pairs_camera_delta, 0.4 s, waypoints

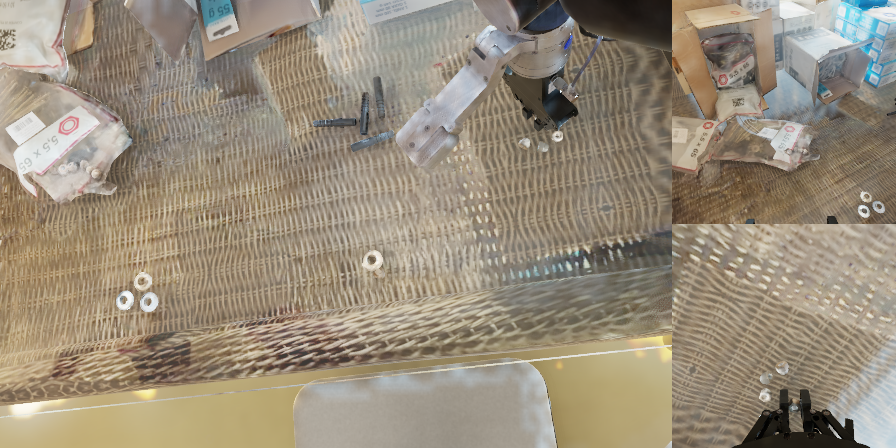R 215 -118 706, 28 26 92, -56 -74 38, 11. L -496 81 657, 42 -61 67, 91 24 -34, 69. Camera 711, -28 -26 -92

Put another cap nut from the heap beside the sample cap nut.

R: position x=+2 y=+0 z=+8 rotation rx=+0.2 ry=-0.1 rz=-0.1 grip=-5 | L: grip=+1
